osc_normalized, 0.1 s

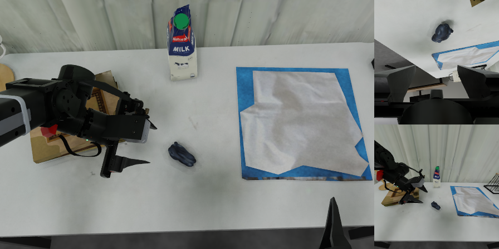R 243 -248 259, 99 5 -9, -5 100 1, 84. L 387 95 124, 0 -73 -68, 98 -14 15, 72. Camera 152 -5 702, 44 3 -90, 3 -100 -2

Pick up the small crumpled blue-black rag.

[0.000, 0.000, 0.000, 0.000, 0.000, 0.000, -1.00, -0.007, -0.015, -0.017, 0.016, 0.011, -0.037, -0.63]
